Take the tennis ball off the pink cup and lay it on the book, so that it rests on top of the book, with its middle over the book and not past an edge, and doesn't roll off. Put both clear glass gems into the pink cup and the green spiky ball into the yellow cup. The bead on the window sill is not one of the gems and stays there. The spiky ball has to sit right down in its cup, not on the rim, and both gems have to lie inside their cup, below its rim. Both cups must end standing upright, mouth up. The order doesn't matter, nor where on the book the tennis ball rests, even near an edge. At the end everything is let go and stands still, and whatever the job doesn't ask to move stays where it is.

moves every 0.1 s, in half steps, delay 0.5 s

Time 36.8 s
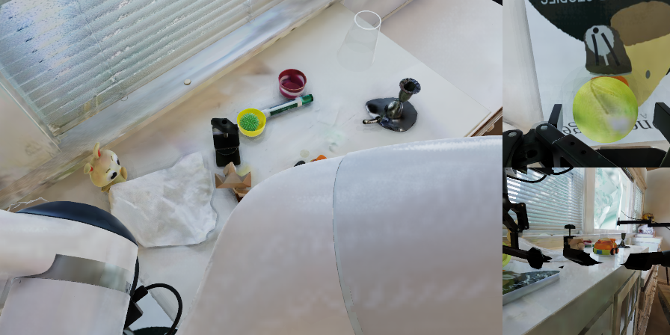C562 R441655273501600500424500435087e557553263

R690522574502414510468
R687538571503408514477
R683552567505408515486
R680560564504408517495
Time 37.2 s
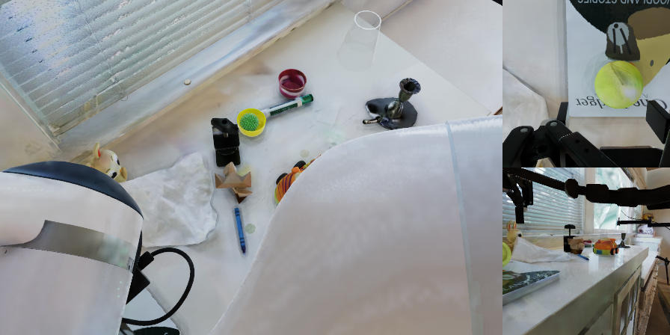C562 R445641277500600503429502430076e563549261

R665566557504418517500
R650568553504430517500
R613564536502450515500
R583558522502464515500
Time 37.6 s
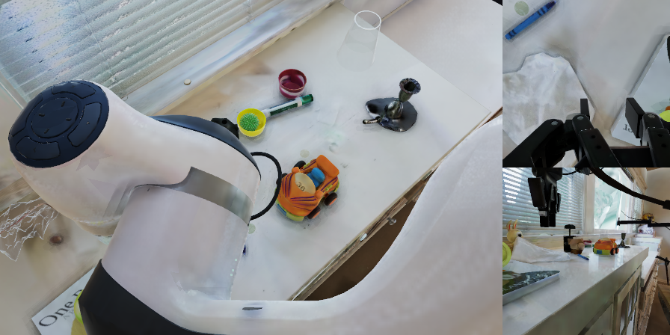C562 R472641293498600505468504405037e584542257

R547538505502478513500
R524520498500486511500
R511506494500492511500
R504498496500494511500
